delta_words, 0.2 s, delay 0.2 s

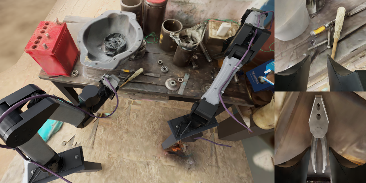R 538 688 625, 15 99 5, 32 0 -95, 34. L -107 634 383, 49 17 86, 80 30 -52, 29. Camera 702, 0 89 46, 100 0 0

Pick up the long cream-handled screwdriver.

R left 7 up 34 near 5 tipaway 0 close 34 L left 9 down 10 near 17 tipaway 2 cw 15 tipleft 5 open 1
